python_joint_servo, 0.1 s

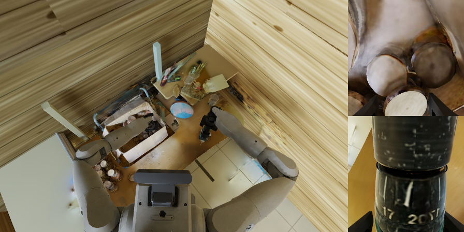R joints -65 -58 79 101 19 25 82, 553 -264 239, -2 -1 -100, 38 93 -1, 66. L joints 54 35 -84 -76 133 33 -53, 614 122 32, 11 -11 -99, 13 -98 12, 49. Camera 65 -25 1414, 43 -1 -90, 2 -100 2
right.servo_j([-1.126, -1.014, 1.375, 1.757, 0.325, 0.441, 1.431])
right.gripper.move(0.066)
left.servo_j([0.945, 0.611, -1.468, -1.318, 2.313, 0.573, -0.931])
left.gripper.move(0.049)

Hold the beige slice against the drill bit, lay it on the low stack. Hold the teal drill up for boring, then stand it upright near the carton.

right.servo_j([-1.129, -1.013, 1.371, 1.753, 0.319, 0.441, 1.432])
right.gripper.move(0.068)
left.servo_j([0.945, 0.611, -1.468, -1.318, 2.313, 0.574, -0.931])
